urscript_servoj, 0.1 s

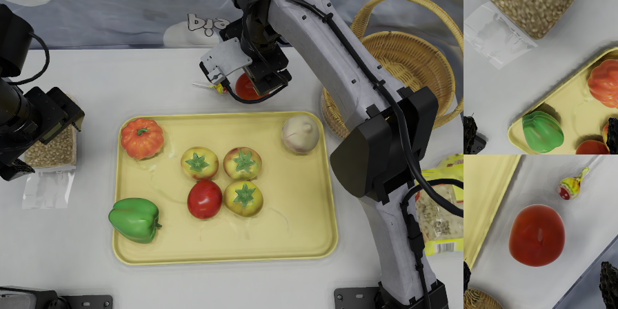R joints 29 139 140 -85 0 -90, 426 -61 117, 8 5 -100, 87 49 9, 93. L joints -7 89 82 -83 0 -54, 263 268 172, 0 -1 -100, 72 -69 0, 94. Camera 55 -7 721, 32 -2 -95, -3 -100 1
servoj([0.5031, 2.4266, 2.4480, -1.4902, 0.0015, -1.5793]) # right
rq_move(2) # right
servoj([-0.1273, 1.5450, 1.4256, -1.4451, 0.0066, -0.9423]) # left
rq_move(1) # left

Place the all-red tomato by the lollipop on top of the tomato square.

servoj([0.4796, 2.4502, 2.4802, -1.4821, 0.0064, -1.5507]) # right
rq_move(0) # right
